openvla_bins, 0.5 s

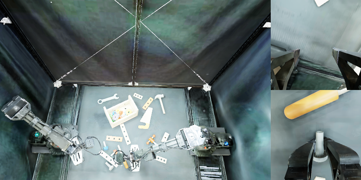R 0 455 1132, -6 45 89, -4 -89 45, 13. L -331 390 1041, 8 51 86, 40 77 -50, 59. Camera 1227, 4 -45 -89

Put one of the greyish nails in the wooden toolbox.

129 121 117 128 132 128 0 128 128 128 128 128 128 255
